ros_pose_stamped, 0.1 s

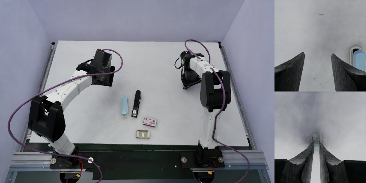R 409 -291 17, 5 -33 -94, -98 -20 1, 12. L 368 166 128, 54 -6 -84, -15 -99 -2, 47. Camera -173 3 946, 51 0 -86, 0 -100 0
right_pose: {position: {x: 0.4092, y: -0.2911, z: 0.0168}, orientation: {x: 0.765, y: -0.622, z: 0.127, w: 0.112}}
right_gripper: {position: 0.0116}
left_pose: {position: {x: 0.3678, y: 0.1662, z: 0.1280}, orientation: {x: 0.956, y: -0.075, z: 0.285, w: 0.011}}
left_gripper: {position: 0.0467}

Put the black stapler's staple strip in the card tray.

right_pose: {position: {x: 0.3940, y: -0.2454, z: 0.0550}, orientation: {x: 0.845, y: -0.513, z: 0.124, w: 0.087}}
right_gripper: {position: 0.0058}
left_pose: {position: {x: 0.3666, y: 0.2131, z: 0.1214}, orientation: {x: 0.949, y: -0.112, z: 0.294, w: 0.034}}
left_gripper: {position: 0.0474}
